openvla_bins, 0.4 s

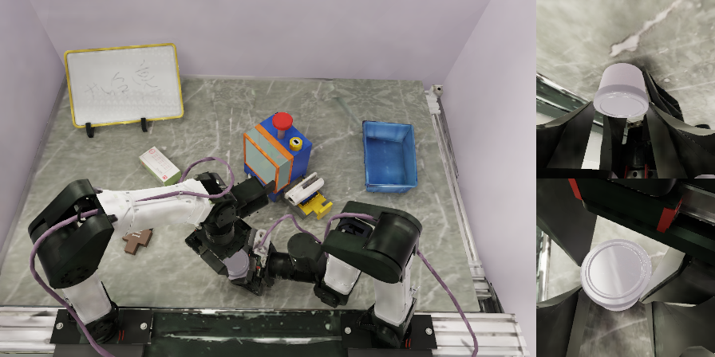R -67 204 944, -95 -4 30, 20 -84 51, 61. L -78 181 915, -4 52 85, 66 -63 41, 63. Camera 938, 4 -52 -86

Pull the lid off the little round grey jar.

128 128 128 128 128 128 116 128 128 129 128 128 128 139
